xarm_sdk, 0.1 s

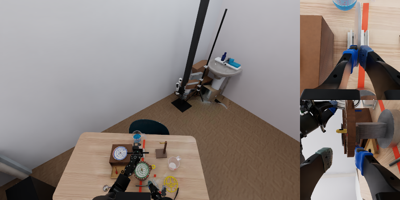R 184 -69 124, 85 52 -7, -6 -4 -100, 35. L 413 26 150, 64 2 -77, 4 -100 1, 4. Camera -54 -70 1204, 71 1 -71, 2 -100 1
right.set_servo_cartesian([184.4, -68.6, 123.6, -94.2, -0.1, -58.4])
right.set_gripper_position(311)
left.set_servo_cartesian([413.0, 25.9, 149.8, 179.5, -39.9, 2.5])
left.set_gripper_position(34)

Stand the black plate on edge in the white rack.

right.set_servo_cartesian([184.4, -68.7, 123.3, -94.3, -0.1, -58.3])
right.set_gripper_position(318)
left.set_servo_cartesian([413.1, 26.7, 134.9, 179.9, -39.6, 2.5])
left.set_gripper_position(0)
